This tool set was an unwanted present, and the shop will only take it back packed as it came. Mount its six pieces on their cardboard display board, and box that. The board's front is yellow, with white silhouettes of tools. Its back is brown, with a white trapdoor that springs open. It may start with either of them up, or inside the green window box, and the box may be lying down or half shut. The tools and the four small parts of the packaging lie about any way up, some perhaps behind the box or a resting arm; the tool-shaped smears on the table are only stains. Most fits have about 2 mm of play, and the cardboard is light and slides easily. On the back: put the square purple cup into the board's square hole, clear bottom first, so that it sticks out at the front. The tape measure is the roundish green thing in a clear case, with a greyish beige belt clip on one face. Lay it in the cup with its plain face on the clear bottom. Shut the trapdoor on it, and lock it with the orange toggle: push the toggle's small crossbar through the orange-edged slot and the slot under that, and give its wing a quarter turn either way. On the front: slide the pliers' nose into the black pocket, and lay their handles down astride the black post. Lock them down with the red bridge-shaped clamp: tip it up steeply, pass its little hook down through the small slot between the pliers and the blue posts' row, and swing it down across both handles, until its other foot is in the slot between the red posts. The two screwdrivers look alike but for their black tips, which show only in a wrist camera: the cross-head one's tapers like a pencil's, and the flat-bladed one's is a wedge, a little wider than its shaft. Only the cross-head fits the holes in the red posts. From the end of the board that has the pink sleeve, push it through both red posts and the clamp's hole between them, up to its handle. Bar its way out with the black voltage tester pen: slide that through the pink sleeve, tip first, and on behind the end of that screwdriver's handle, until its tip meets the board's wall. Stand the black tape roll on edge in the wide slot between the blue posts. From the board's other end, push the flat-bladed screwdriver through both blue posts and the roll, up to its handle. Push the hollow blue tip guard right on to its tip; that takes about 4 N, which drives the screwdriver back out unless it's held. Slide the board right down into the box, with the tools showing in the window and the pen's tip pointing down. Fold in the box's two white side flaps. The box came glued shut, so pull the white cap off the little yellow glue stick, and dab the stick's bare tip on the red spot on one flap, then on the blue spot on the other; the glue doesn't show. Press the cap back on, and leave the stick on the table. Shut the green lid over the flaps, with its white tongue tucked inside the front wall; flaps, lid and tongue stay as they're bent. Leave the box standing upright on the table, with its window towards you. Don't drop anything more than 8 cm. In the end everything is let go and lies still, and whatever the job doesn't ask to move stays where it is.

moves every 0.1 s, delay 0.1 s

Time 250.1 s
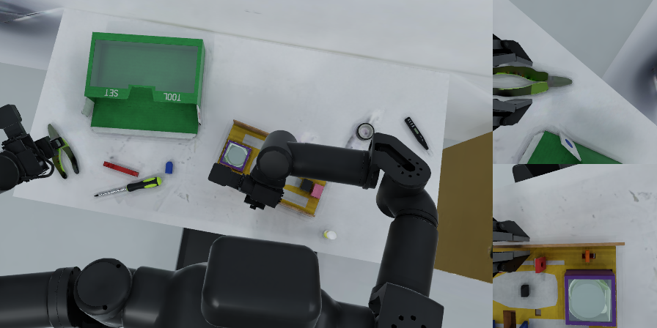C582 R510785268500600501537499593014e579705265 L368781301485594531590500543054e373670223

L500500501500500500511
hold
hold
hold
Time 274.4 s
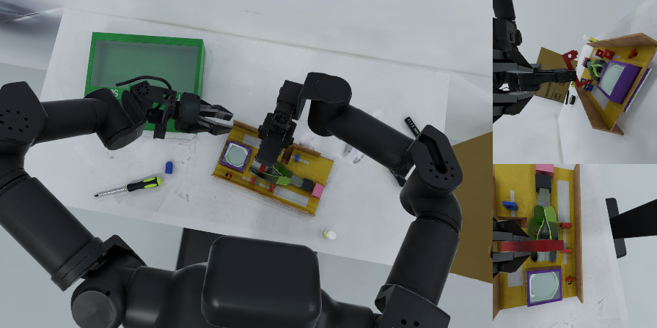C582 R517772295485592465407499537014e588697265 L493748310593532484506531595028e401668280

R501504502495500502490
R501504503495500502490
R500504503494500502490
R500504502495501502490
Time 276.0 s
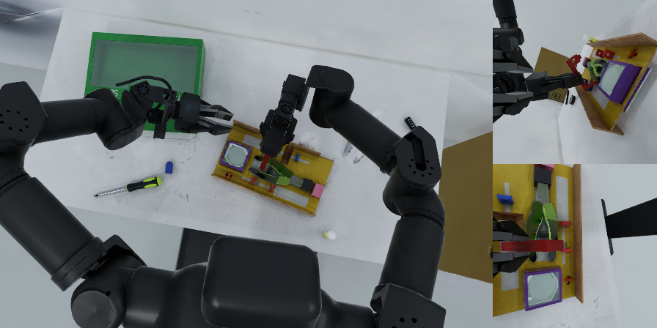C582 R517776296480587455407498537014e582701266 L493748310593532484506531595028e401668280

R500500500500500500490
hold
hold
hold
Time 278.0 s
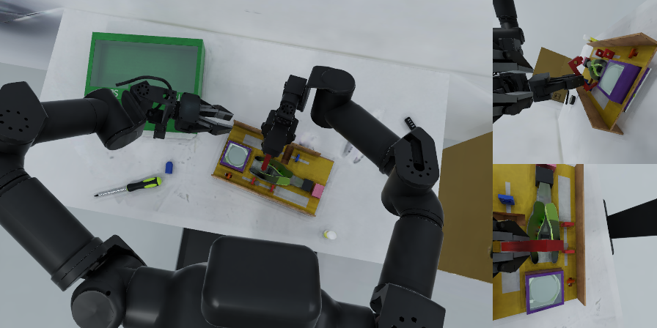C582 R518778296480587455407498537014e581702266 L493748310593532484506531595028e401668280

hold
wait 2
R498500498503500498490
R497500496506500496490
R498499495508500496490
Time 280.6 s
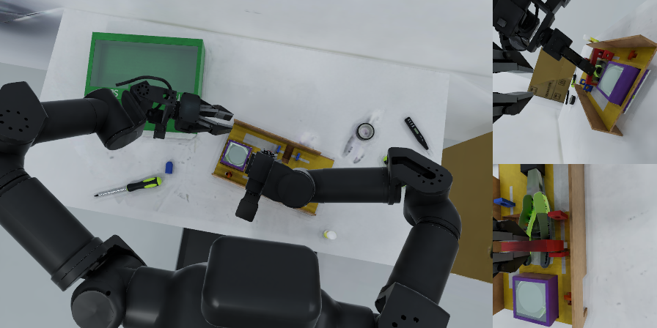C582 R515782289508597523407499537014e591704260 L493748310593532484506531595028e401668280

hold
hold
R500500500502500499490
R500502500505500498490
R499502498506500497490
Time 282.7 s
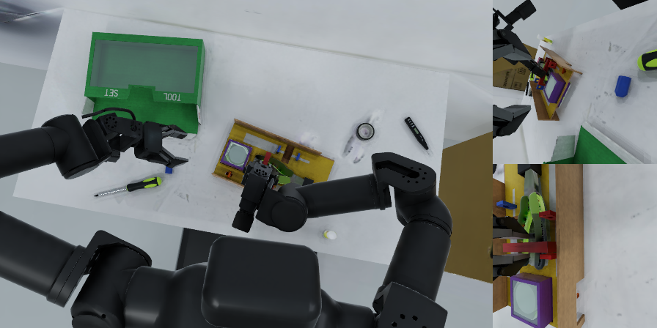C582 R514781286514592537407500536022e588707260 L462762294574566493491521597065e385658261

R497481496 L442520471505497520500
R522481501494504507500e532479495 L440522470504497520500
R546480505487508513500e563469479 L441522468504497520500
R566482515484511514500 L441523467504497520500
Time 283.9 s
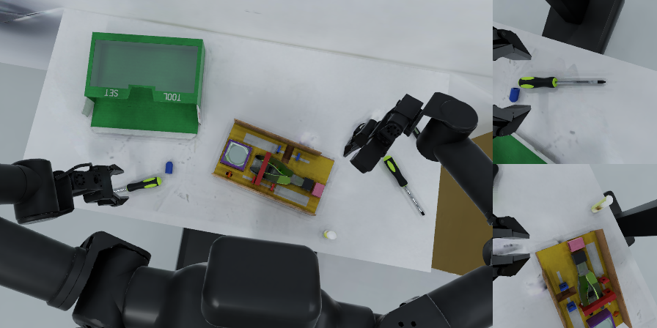C582 R575767292470591472426496567022e623687238 L420779274533594507479500598065e388643257

R516501507498504500500
R499500501
hold
hold
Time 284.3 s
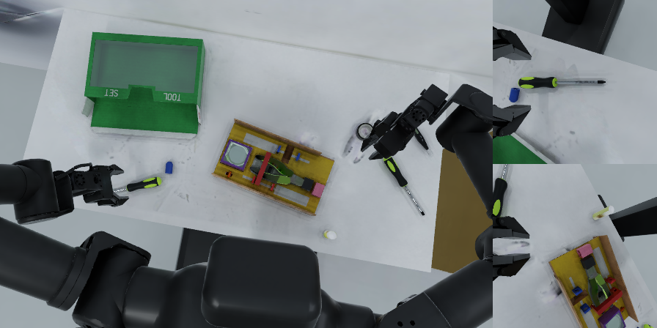C582 R582767294466588468430499571022e621689241 L420779274533594507479500598065e388643257

hold
hold
L504514501500499500480
L507528502500499501480
L510531502499499500486
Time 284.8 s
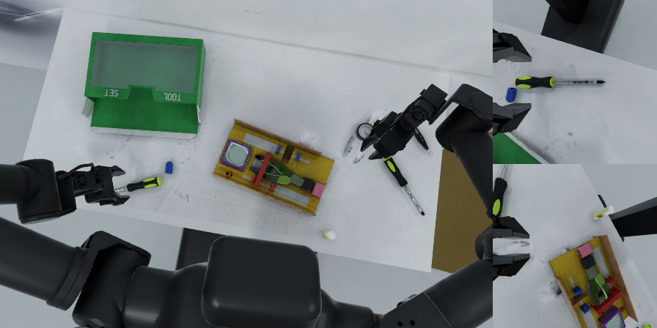C582 R582767294466588468430499571022e621689241 L420784274532595507478500598050e386648257

L510527503
L509524503
L509523502
L505513501
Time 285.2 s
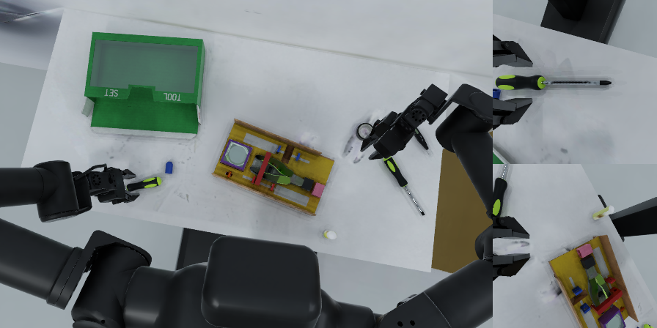C582 R582767294466588468430499571022e621689241 L424793275532595506478501598046e382659256

L502504501
hold
hold
hold
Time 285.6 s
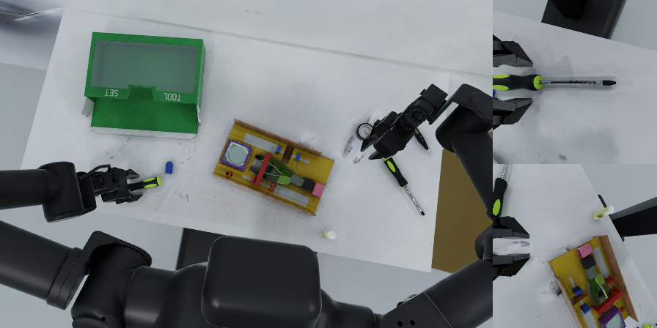C582 R582767294466588468430499571022e621689241 L424796275532594506478501597046e381663255

hold
L500500500500500500460
L500500500500500500460
L500500500500500500467
L500500500501500500478
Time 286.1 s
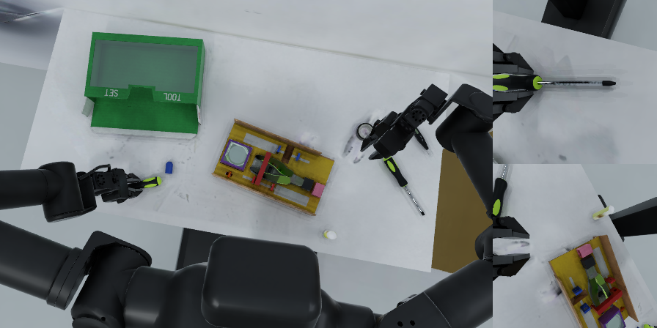C582 R582767294466588468430499571022e621689241 L424796275532594506478501597024e381663255

L500500500501500500478
L501500499500500500478
hold
hold
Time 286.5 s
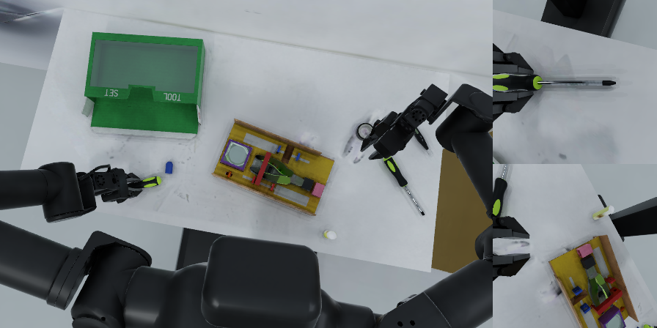C582 R582767294466588468430499571022e621689241 L424796275532594507478500597024e381662255

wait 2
L502482500
L504464501
L525461510500504500490
L546467514499506500490
L563470518499508498490
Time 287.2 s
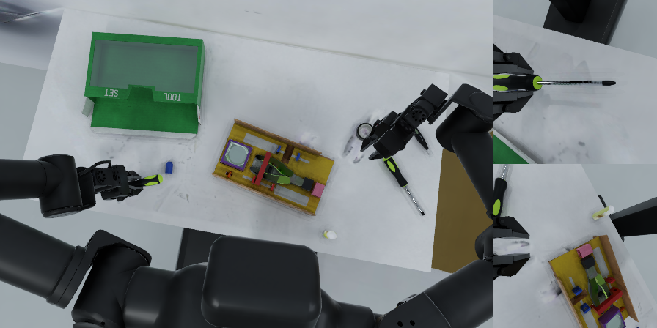C582 R582767294466588468430499571022e621689241 L430784276531595505479502598024e386652260

L566472518499509497490
L568476513499509497490
L569480509499509498490
L570484504499510498490
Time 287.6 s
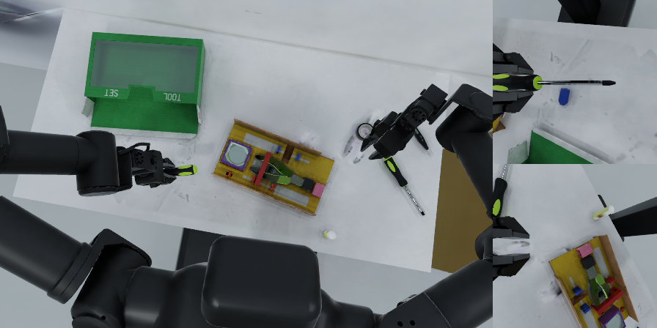C582 R582767294466588468430499571022e621689241 L456774282533594499490504599024e395649271

L571486501499511498490
L570489498499510498490
L571491497499510498490
L570493494499510498490
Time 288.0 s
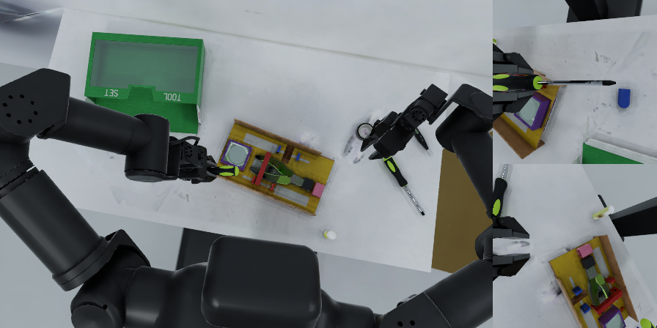C582 R582767294466588468430499571022e621689241 L484768282535594492503507600024e416649286

L570494493499510498490
L570496489498510498490
L570497488498510498490
L569501484499509498490
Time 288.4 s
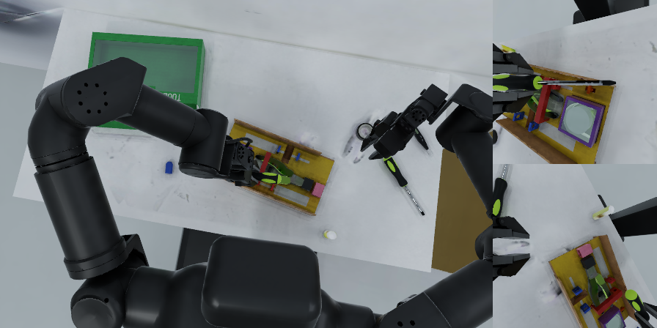C582 R582767294466588468430499571022e621689241 L512767278535593485517510598024e441650294

L568504481499509498490
L565509474498509498490
L562512470498509498490e546539498
L555518468498508499490e526570499
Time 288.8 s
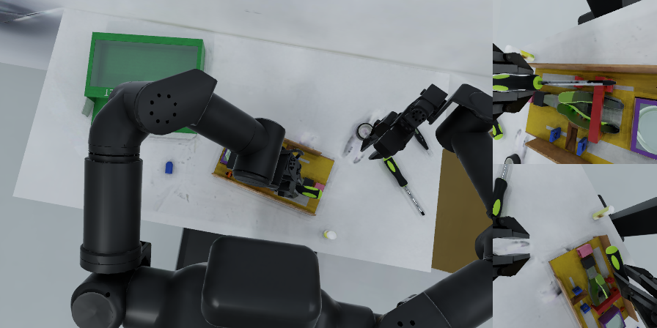C582 R582767294466588468430499571022e621689241 L538769269534592479530511595024e463659294

L552522468497506498490
L534526476496503498490
L515529485496500498490
L503518496
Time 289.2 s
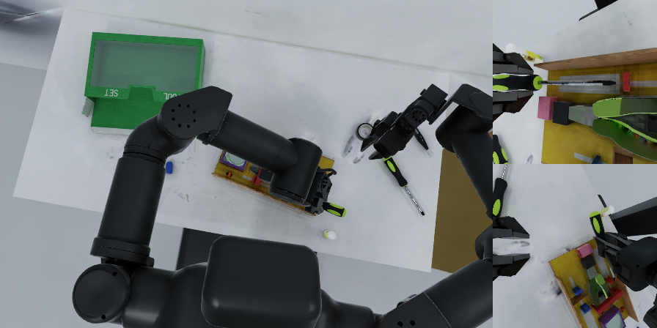C582 R582767294466588468430499571022e621689241 L553779260533591475539512591024e470686292

L501506498
hold
hold
hold
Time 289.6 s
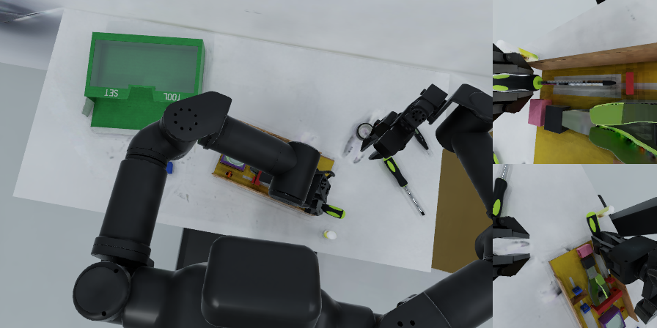C582 R582767294466588468430499571022e621689241 L554783260533591474538512592024e470691291

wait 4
L499501500500500501490
L497503501
L496504500499500502490
L495505501500501503490
L493504502
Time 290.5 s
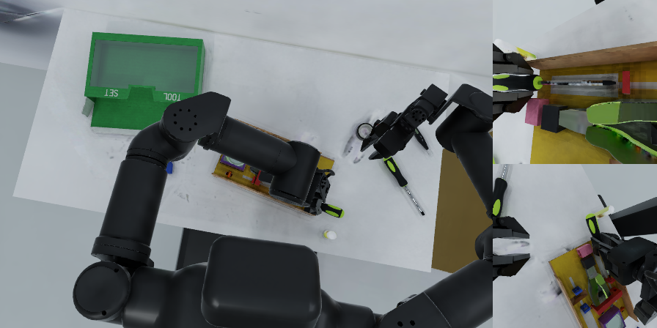C582 R582767294466588468430499571022e621689241 L553784260531591474538513591024e470692291

L492503501
L489502503500500501490
L488502503
L487502504e488508500
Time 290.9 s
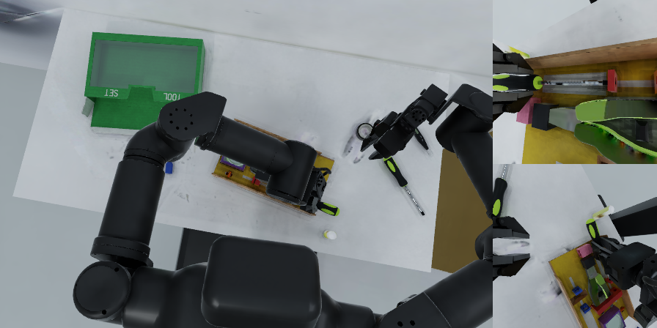C582 R582767294466588468430499571022e621689241 L550785261530592474538514591024e468693291

L487502504500500501490e487509500
L488502502499500503490
L489502503499500503490
L488503504499500503490
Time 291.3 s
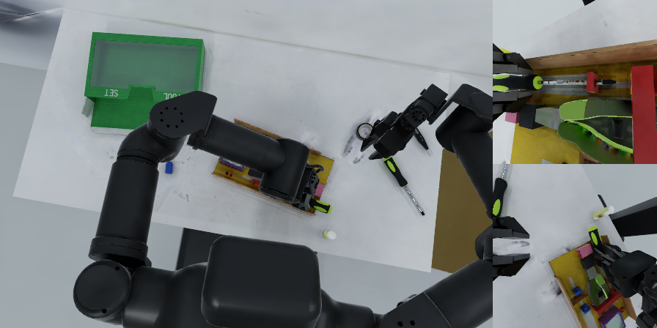C582 R582767294466588468430499571022e621689241 L545785263527592474538515591024e464695291

L487503505498500504490
L487502505499501503490
L487502506e490505500
L487502505500500502490e488506500
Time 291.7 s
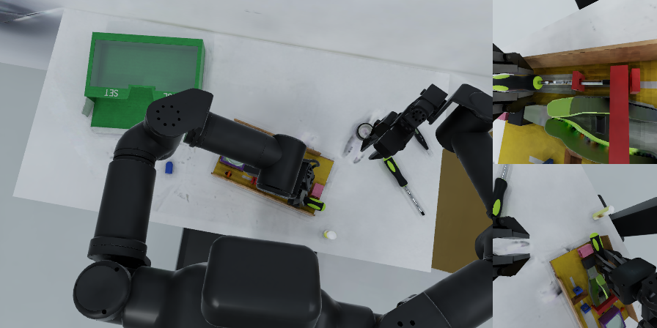C582 R582767294466588468430499571022e621689241 L540786265524593472538518591024e462694292

L488501503
L489500503
L489500504
L488500504
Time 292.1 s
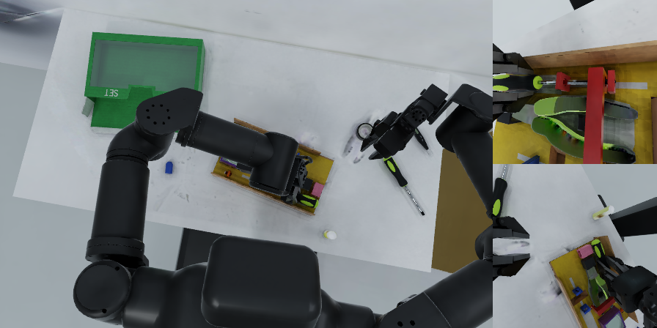C582 R582767294466588468430499571022e621689241 L536787267523593472537519591024e457695292

L487500504
L492500502
L493500501
L493500501
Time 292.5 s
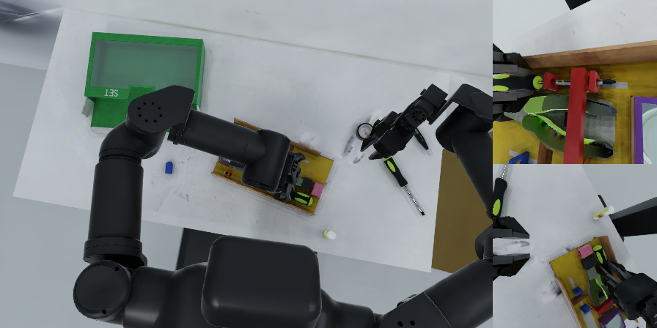C582 R582767294466588468430499571022e621689241 L532787269523593472537519591024e454694293

L492501502e491504499
L495500501e494505498
L495500500
L494500501
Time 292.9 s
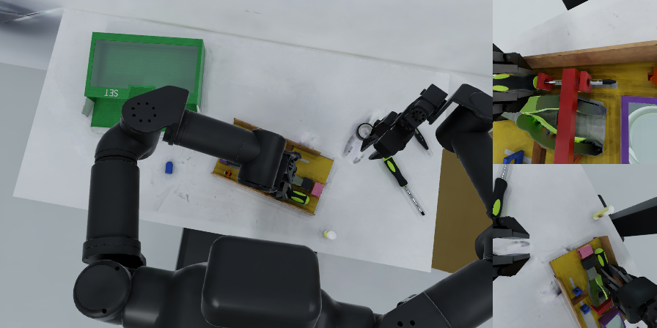C582 R582767294466588468430499571022e621689241 L529787270522593472537519591024e451695293

L493500501
L494500501
L496500500
hold
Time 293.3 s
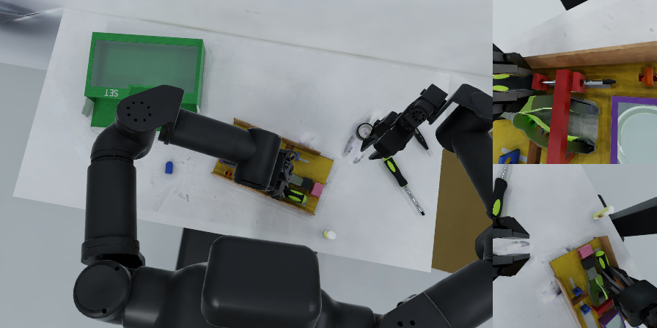C582 R582767294466588468430499571022e621689241 L528787270523593472537519591024e449695293

hold
hold
L499500500500500501514
L499501500500500501505
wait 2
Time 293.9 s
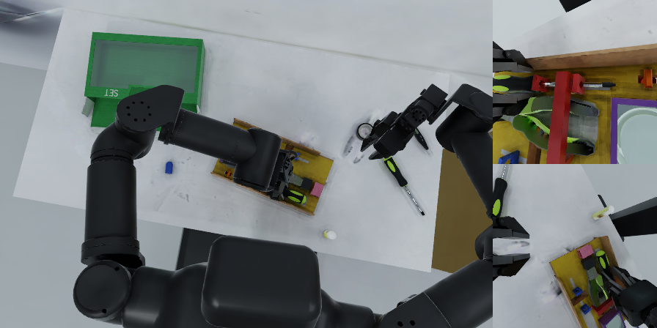C582 R582767294466588468430499571022e621689241 L527786270522593471537519591030e449694293

hold
hold
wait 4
R514504509507488501540 L498492503
R528508518514477501540 L496484505
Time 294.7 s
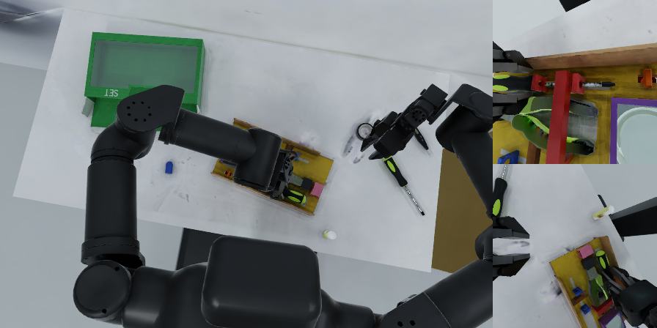C582 R583767295467589468427498568027e619689243 L527786270522593471537519591029e449694293

R533510523515474501532 L495476507
R533510524514474500513 L495473507
R532509525514474499500 L489470513499492501500
R531507524514472500500e472464534 L482468518498484503500
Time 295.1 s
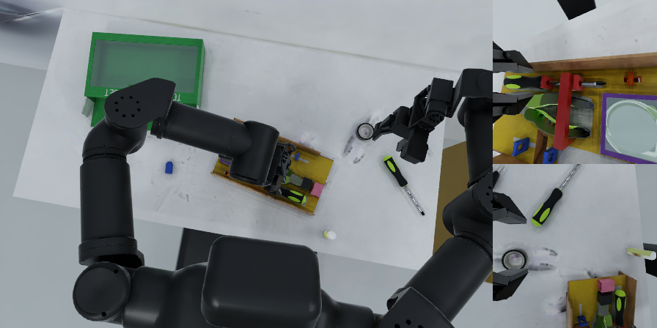C582 R595772303477595477408487537064e607691255 L524778273522594472535520592029e445689294

R544506525515464497500e489461521 L477474523498476505500
R556505529516456496500e499464511 L475482523497471506500e476495498
R564503535517449494500e505467505 L474486523496468506500e475492497
R569501538517443493500e510472499 L473486526497468507500
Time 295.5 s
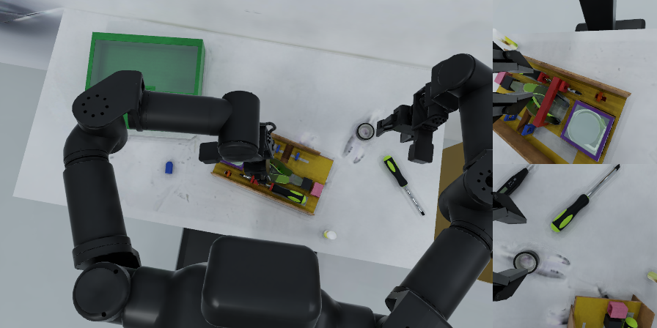C582 R602778308483598486402485516064e604685261 L514769282523594477498525597029e435687294

R568500538515438492500e514477495 L472486526496468506500
R564501533512437490500e516484491 L473486525496467505500
R541500516505454493500e513489492 L471487526497467505500
R517501500499477497500e507495495 L470488524496468505500e466482489
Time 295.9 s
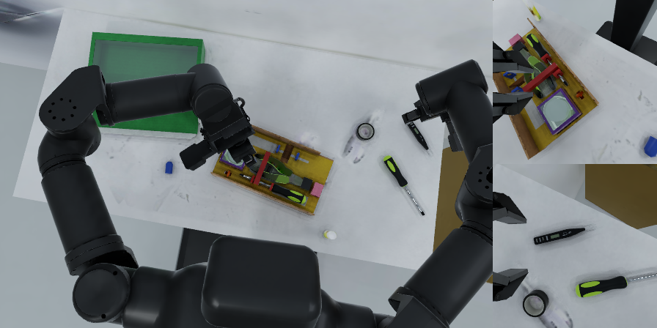C582 R622779322498600500408498460064e606680260 L503763292524596483452527583029e423683291

R503501497499495499500 L470488524496468504500e466482487
R500500500 L470487524497468504500
L471487522497468503500
L472487521496468502500
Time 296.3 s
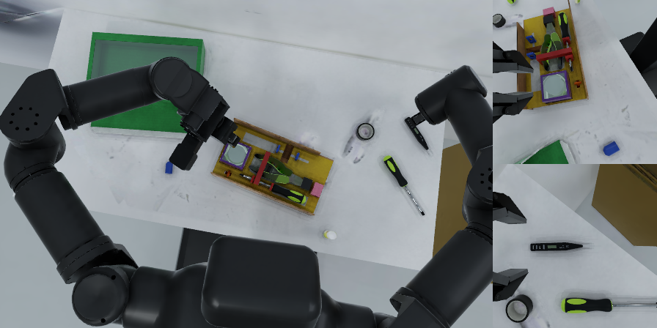C582 R624780321499600499414499449064e608679259 L491758302525596490417526549029e410678286

L483493511497481501500
L495498502499495500500
L501499497
L501499498
